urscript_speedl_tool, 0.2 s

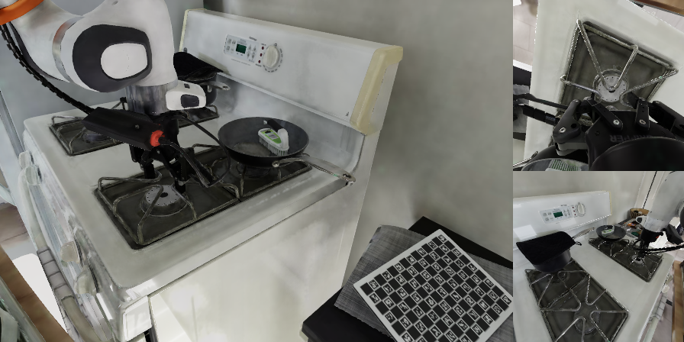R -170 378 543, 0 100 0, -87 0 49, 75. Camera 403, 2 53 85, 100 -4 0

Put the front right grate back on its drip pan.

speedl(in_tool([-0.003, -0.002, 0.001, -0.02, 0.02, 0.01]), a=5)
rq_move(16)
